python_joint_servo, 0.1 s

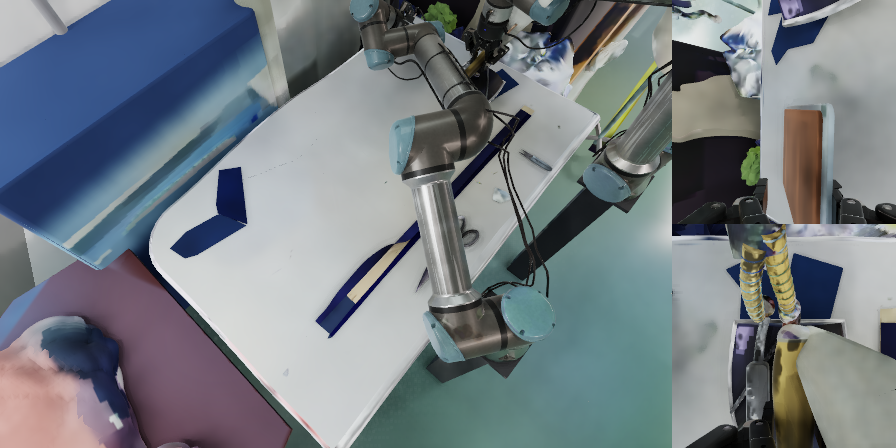R joints 80 -85 109 -114 -90 -101, 513 -267 166, 0 0 -100, -100 -1 0, 35. L joints 56 -27 38 -131 -125 -45, 779 -249 152, 1 -71 -71, -1 71 -71, 49. Camera 125 715 1107, 32 -29 -90, -73 -69 -4
right.servo_j([1.396, -1.477, 1.904, -1.997, -1.573, -1.754])
right.gripper.move(0.035)
left.servo_j([0.971, -0.469, 0.662, -2.285, -2.188, -0.784])
left.gripper.move(0.049)

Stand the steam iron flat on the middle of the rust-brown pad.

right.gripper.move(0.000)
left.servo_j([0.995, -0.462, 0.776, -2.390, -2.198, -0.758])
left.gripper.move(0.051)
